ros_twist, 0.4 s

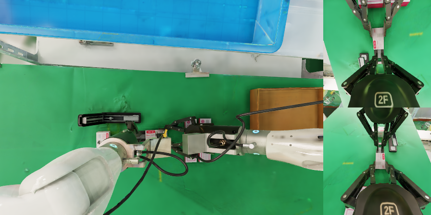R 372 -73 17, -1 76 -65, 100 1 1, 36. L 370 5 17, 0 -18 -98, -100 2 0, 11. Camera 467 -11 679, -1 -9 -100, -2 -100 9

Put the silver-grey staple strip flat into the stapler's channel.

right_twist: {linear: {x: 0.000, y: 0.000, z: 0.000}, angular: {x: 0.00, y: 0.00, z: 0.00}}
right_gripper: {position: 0.034}
left_twist: {linear: {x: -0.001, y: 0.007, z: 0.013}, angular: {x: 0.00, y: 0.00, z: 0.01}}
left_gripper: {position: 0.005}
